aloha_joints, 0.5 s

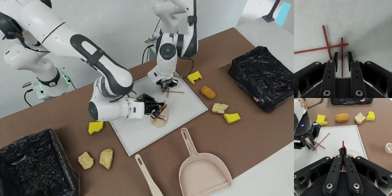R joints 20 15 8 -117 80 134 -119, 521 39 131, 1 85 -52, 100 -2 -1, 2. L joints -19 2 -20 -136 3 129 5, 376 152 18, -13 12 -98, -67 -74 0, 23. Camera 906 -237 961, -46 24 -85, 46 89 0
[-0.336, 0.031, -0.345, -2.369, 0.045, 2.245, 0.091, 0.26, 0.352, 0.255, 0.148, -2.038, 1.397, 2.343, -2.085, 0.02]

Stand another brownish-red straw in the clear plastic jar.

[-0.336, 0.036, -0.345, -2.368, 0.045, 2.248, 0.090, 0.25, 0.353, 0.269, 0.149, -2.018, 1.396, 2.343, -2.083, 0.00]
